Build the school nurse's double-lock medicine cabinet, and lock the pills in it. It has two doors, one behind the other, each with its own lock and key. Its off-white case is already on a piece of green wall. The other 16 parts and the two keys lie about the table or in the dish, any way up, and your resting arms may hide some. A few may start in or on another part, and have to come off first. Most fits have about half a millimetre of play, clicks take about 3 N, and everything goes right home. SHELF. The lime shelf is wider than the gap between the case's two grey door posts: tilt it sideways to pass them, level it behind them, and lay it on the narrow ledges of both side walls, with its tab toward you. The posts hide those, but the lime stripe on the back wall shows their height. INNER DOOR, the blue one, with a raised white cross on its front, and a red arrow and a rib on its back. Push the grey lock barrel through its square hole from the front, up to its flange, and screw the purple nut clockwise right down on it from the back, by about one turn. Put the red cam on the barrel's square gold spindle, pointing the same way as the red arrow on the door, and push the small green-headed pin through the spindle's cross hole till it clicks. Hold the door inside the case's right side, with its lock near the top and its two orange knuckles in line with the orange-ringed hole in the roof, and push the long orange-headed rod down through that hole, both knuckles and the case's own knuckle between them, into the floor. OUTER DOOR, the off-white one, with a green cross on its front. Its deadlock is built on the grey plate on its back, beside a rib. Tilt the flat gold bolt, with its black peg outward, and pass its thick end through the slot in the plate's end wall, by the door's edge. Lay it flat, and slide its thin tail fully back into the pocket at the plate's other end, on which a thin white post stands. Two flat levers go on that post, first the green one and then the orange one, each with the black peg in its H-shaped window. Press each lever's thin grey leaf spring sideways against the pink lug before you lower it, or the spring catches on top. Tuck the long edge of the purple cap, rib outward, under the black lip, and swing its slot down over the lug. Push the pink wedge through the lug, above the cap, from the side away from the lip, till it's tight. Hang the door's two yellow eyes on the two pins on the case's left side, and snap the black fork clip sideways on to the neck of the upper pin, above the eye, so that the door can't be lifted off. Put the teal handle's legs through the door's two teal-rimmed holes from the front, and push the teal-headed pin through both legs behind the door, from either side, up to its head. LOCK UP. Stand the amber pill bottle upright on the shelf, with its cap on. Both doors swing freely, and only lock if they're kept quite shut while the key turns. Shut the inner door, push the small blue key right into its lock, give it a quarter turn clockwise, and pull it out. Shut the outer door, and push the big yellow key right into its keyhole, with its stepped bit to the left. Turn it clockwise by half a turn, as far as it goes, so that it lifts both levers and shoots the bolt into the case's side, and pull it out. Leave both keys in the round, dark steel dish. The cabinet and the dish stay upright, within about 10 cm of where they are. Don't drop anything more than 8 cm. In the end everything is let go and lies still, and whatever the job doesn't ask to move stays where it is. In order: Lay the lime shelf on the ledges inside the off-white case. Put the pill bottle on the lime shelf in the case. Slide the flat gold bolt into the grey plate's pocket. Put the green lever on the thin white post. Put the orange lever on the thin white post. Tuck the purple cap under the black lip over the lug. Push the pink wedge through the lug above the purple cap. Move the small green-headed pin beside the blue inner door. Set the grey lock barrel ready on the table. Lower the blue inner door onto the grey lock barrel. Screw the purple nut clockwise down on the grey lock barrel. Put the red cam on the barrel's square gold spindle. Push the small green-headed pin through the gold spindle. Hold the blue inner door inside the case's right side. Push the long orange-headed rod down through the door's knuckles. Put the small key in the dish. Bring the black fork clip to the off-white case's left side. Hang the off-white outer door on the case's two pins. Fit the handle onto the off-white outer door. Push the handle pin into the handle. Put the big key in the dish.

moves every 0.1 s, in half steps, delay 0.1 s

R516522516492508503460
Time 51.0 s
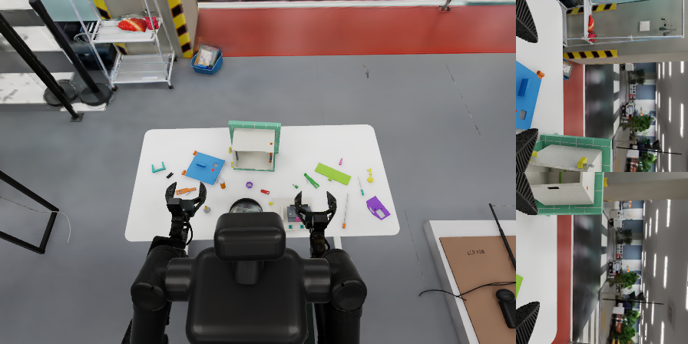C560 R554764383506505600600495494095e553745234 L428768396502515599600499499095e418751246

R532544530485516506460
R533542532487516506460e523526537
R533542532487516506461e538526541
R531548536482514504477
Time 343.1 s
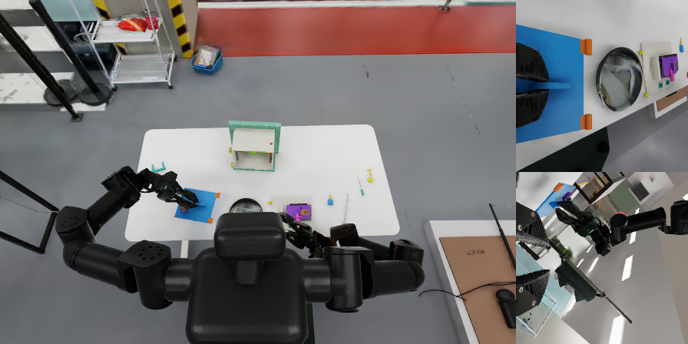C560 R510769353415470543550430551029e610730296 L434795376570570485481498402008e371710312

R551500507470518514500
R553502507470520514500
R554504509470522514500
R553506505470522514500
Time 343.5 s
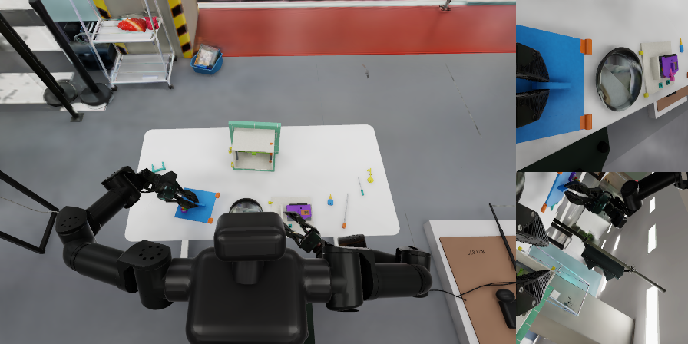C560 R521768355426473562565448555029e613726291 L434795376570570485481498402008e371710312

R555508504471522512500
R557510504471522512500
R559510506471524512500e514478472
R559512504471524512500e512476472
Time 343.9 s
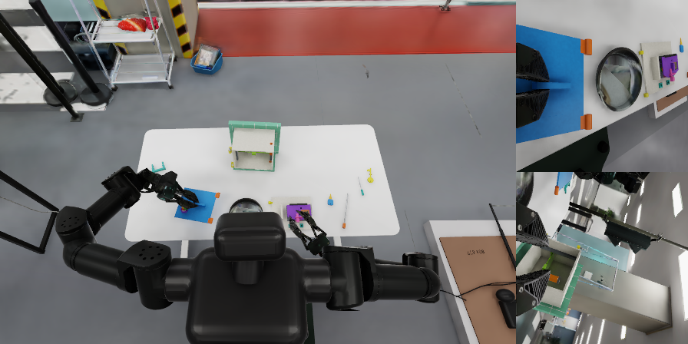C560 R533770358440481578579466552029e616722287 L434795376570570485481498402008e371710312

R559512502473524512500
R559514502473526510500
R558516498473526508500
R560518496473526508500
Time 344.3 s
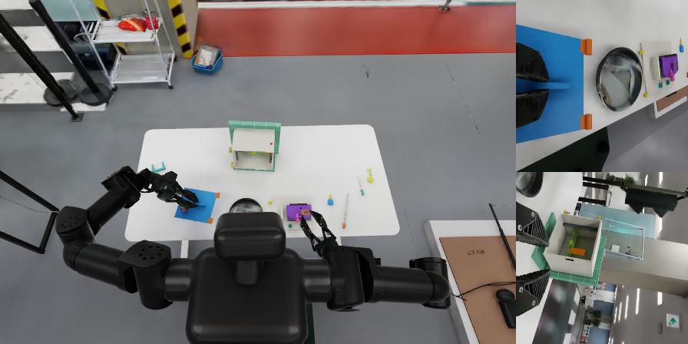C560 R546773359458494591590482541029e619716282 L434795376570570485481498402008e371710312

R562520493473526508500
R561522491473526506500
R563522491473526506500
R563522489473528506500
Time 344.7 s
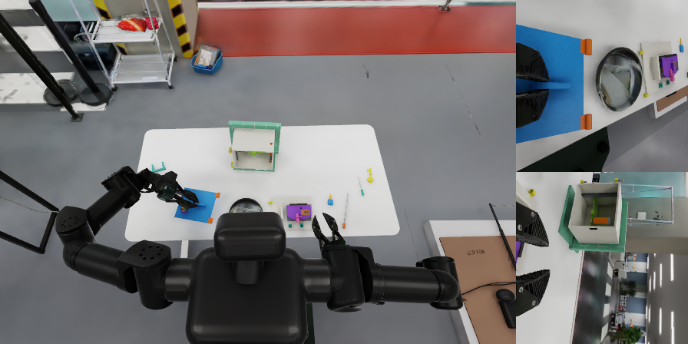C560 R560778358477511597597494524029e622709281 L434795376570570485481498402008e371710312

R563522487473528506500
R560522482472526504500
R562522479472528502500
R561522477472528502500
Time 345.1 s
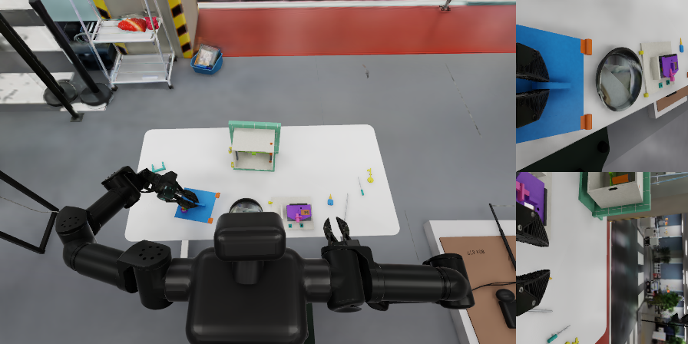C560 R574782356497530595600500504029e624702281 L434795376570570485481498402008e371710312

R559522478474528502500
R557528478476526501500
R548530481478522503500
R529520488486512502500
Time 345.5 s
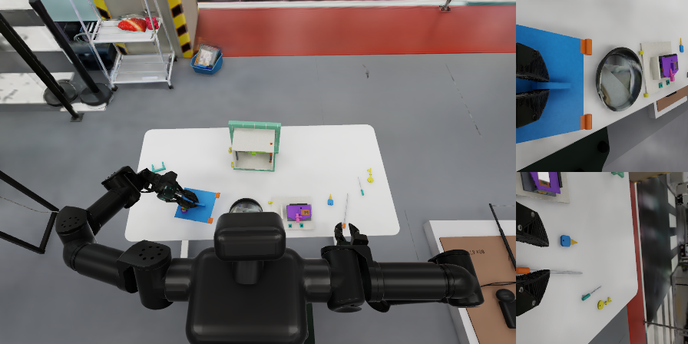C560 R587788352515547587599500483029e625696281 L434795376570570485481498402008e371710312

R507524495496504501500
R502532498
R502534498
R504528497498500498500
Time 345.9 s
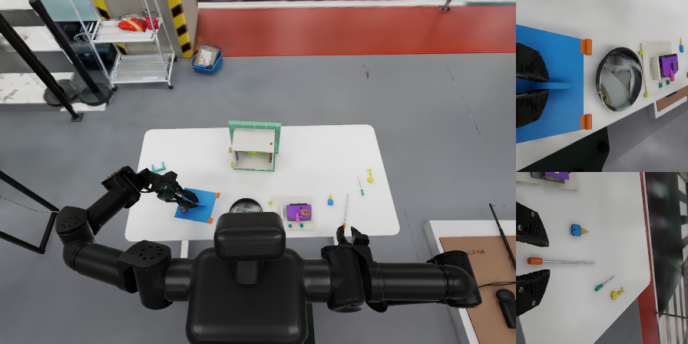C560 R589794351518551584598500479029e624698281 L434795376570570485481498402008e371710312

R504522497
R502518500
R502516500
R502516500
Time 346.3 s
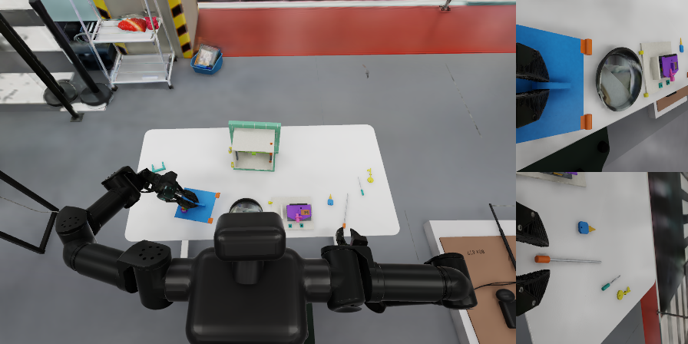C560 R590798350518551584598499479029e624701280 L434795376570570485481498402008e371710312

R502516500
R502514502498502500500
R502508502
hold
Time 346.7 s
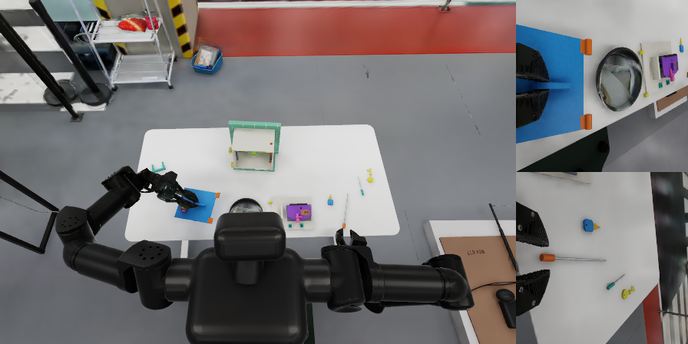C560 R590801350519552583598499479029e623703280 L434795376570570485481498402008e371710312

hold
hold
R502516512500502502500
R503530522499504506500
R505530523499504504500
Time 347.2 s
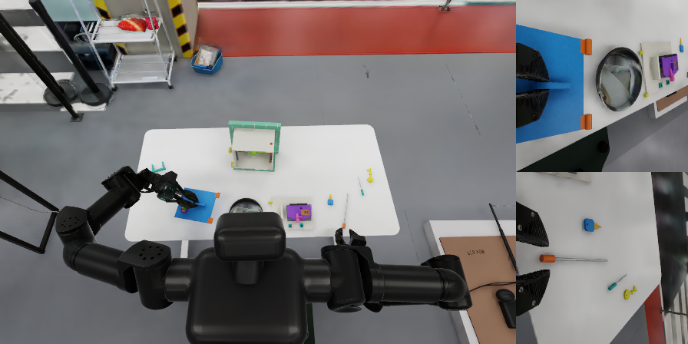C560 R590803352519553583597501478029e623705280 L434795376570570485481498402008e371710312

R507524521500504502500
R504518516500502502500
R504514512
R503512510
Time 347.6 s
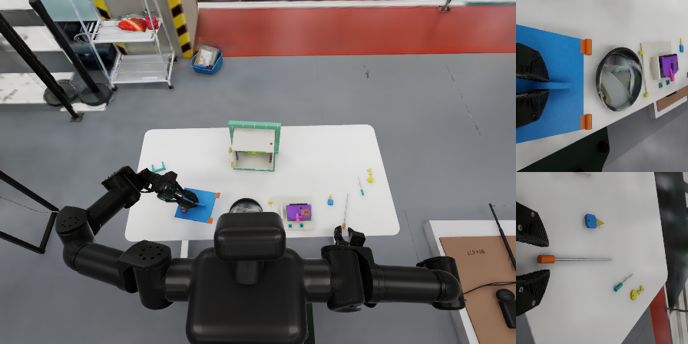C560 R591808356519554582597503476029e622709281 L434795376570570485481498402008e371710312

R503512510
R503512510
R503512510500502500500
R503512510
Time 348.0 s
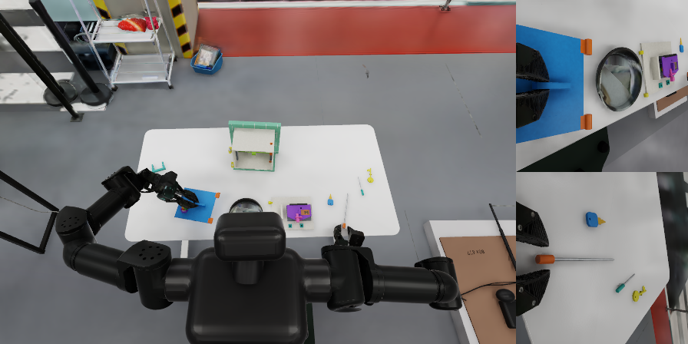C560 R591810357519554582597503475029e621711281 L434795376570570485481498402008e371710312

R503506506
hold
hold
hold
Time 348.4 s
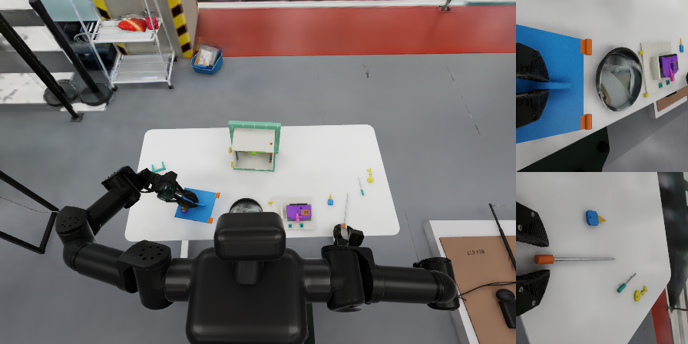C560 R591811358520554582597503475029e621712281 L434795376570570485481498402008e371710312

hold
R502500500500500500471
R502500500500500500471
R502500500500500500480
R502500500500500500489
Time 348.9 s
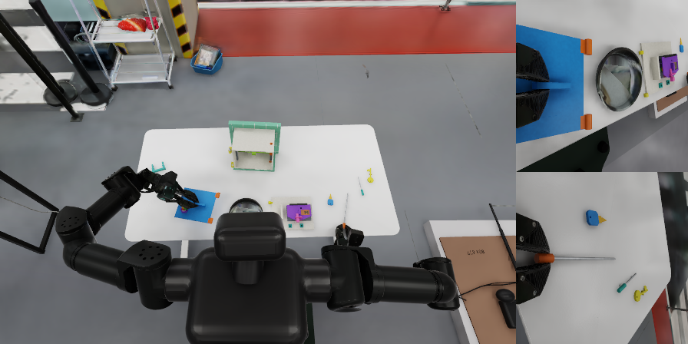C560 R591812358520554582597503475012e621712281 L434795376570570485481498402008e371709312

R500500500500500500489
R500500500500500500489
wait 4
R502470500 L500482500
R502442502 L502462502
R493434507504496497490 L503452504500498498493
R484440512509490493490 L502452502
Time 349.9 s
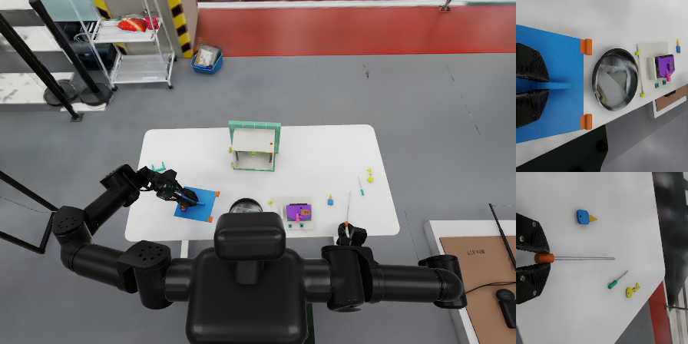C560 R593804359520553582597502475012e623707281 L435790377570570485482498402008e370708311

R475452522516486486490 L504466501496496499493
R470462528521482479490 L511474505494494497493
R470466530523480477490 L517484504491492495493
R474466530523480477490 L517488508491492495493
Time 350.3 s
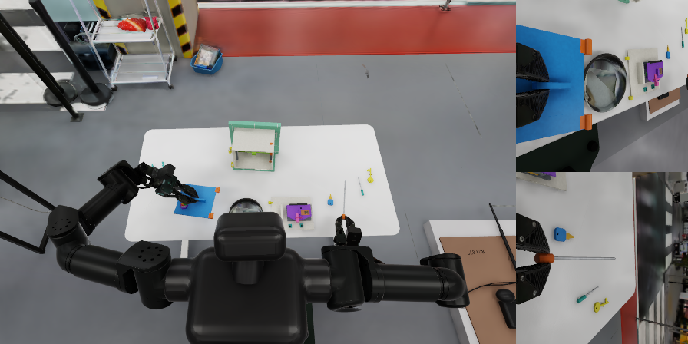C560 R587794363515540590599493486012e623705282 L436784377572568485485494401008e369705310

R472466530523480477490 L519492509489492495493
R472466530521480477490 L519494509489490495493
R474466530519478475490 L517498508489488495493
R474466530518478473490 L519498509489488493493
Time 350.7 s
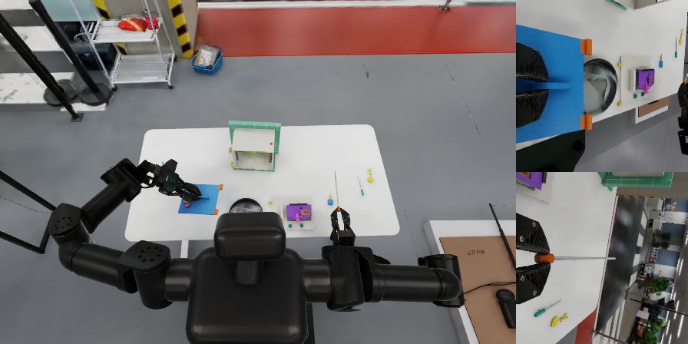C560 R581787369506523597597477500012e622708283 L440782379575565486492487401008e370706311

R476466528516478473490 L523500509489490493493
R476466528515478474490 L519502509489490495493
R474466530514476472490 L519502507489488495493
R472464530515476474490 L519500509489488493493
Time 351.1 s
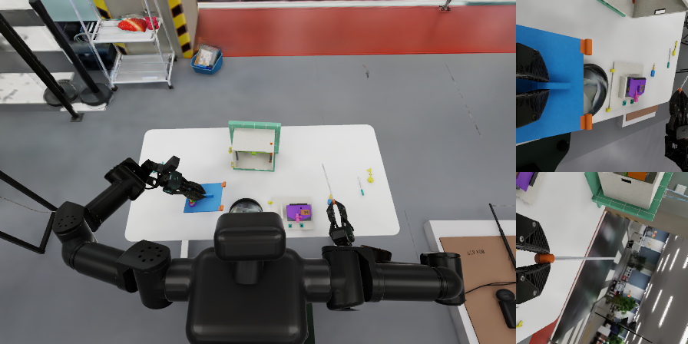C560 R575781374492512599590458512012e623706284 L445782381579560487499480402008e371707313

R474464528513476474490 L521500507487490494493
R474466528512476472490 L519502509487488494493
R472464528512476472490 L519502509489488495493
R471464526510474472490 L519504507489490495493
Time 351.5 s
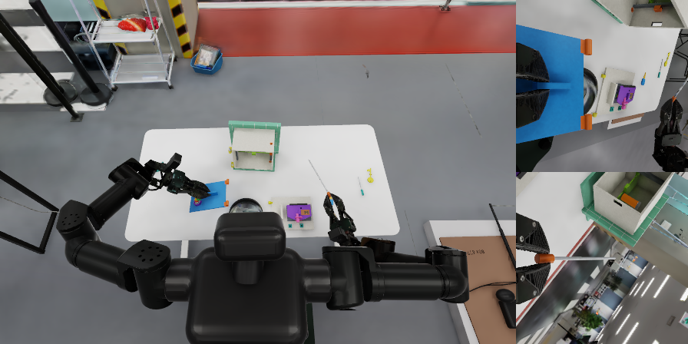C560 R570774380476507597576439523012e624701285 L449782383582556489506471404008e373709315

R473464526508474473490 L521500507489490493493
R474464528508476473490 L519502509487488494493
R471464526510476472490 L518502510487488496493
R471464526510476472490 L519502509489488495493
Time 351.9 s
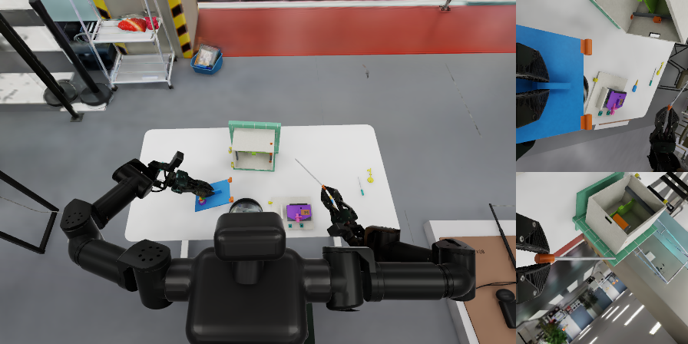C560 R564768385460508591556424532012e625695286 L453782385585551491512463408008e374710316

R473464526508476471490 L519500509489488493493
R474462528508476471490 L521502507487490494493
R474462528506476473490 L519502509487490494493
R473464526506476473490 L519502509489488493493
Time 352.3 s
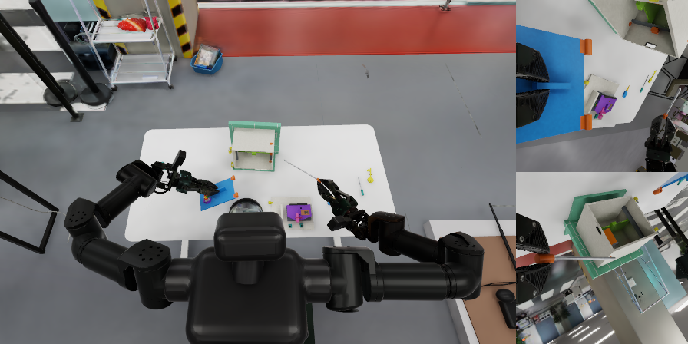C560 R559762389446515583532412536012e625690287 L458782386588547494518455413008e375712318

R473462526508476471490 L518502510489488495493
R471462526508476471490 L519502505487490496493
R472462528506476471490 L521500509487490494493
R471462526506474471490 L519502509489488493493e508518501
